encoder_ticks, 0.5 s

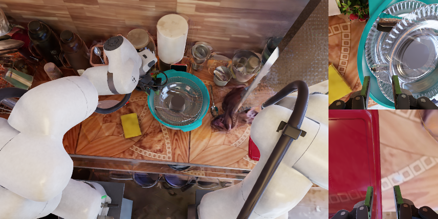R joints 4 12 -39 -147 10 151 -127, 341 -544 53, -9 1 -100, 99 -7 -9, 34. L joints -16 -4 -7 -139 -28 139 2, 447 43 197, 0 -32 -95, -2 -95 32, 36. Camera -15 -36 1150, 37 2 -93, 8 -100 1
2091,2185,1608,378,2159,3768,600,34,1866,2004,1973,462,1729,3635,2066,36

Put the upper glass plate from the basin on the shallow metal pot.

2110,2079,1569,374,2030,3693,691,35,1866,2004,1974,462,1729,3635,2066,36
